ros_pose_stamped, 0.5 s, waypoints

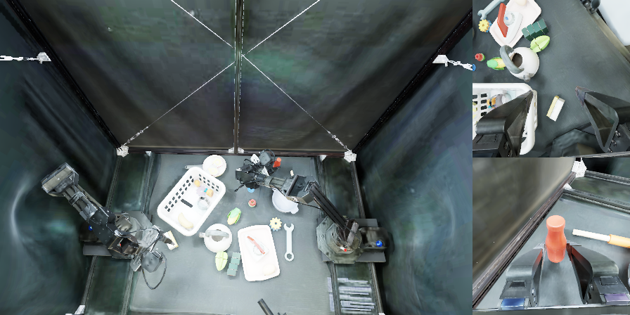R 341 -198 63, 43 -82 -37, -88 -47 3, 28. L -99 239 227, -8 -58 -81, -83 48 -27, 61. Camera -228 1 1248, 45 0 -89, 2 -100 1
right_pose: {position: {x: 0.3408, y: -0.1976, z: 0.0626}, orientation: {x: 0.714, y: -0.419, z: 0.475, w: 0.298}}
right_gripper: {position: 0.0283}
left_pose: {position: {x: -0.0991, y: 0.2392, z: 0.2271}, orientation: {x: 0.441, y: -0.843, z: 0.253, w: 0.178}}
left_gripper: {position: 0.0612}

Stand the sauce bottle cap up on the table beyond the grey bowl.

right_pose: {position: {x: 0.3467, y: -0.1948, z: 0.0504}, orientation: {x: 0.710, y: -0.426, z: 0.482, w: 0.287}}
right_gripper: {position: 0.0000}
left_pose: {position: {x: -0.0992, y: 0.2392, z: 0.2271}, orientation: {x: 0.440, y: -0.843, z: 0.253, w: 0.178}}
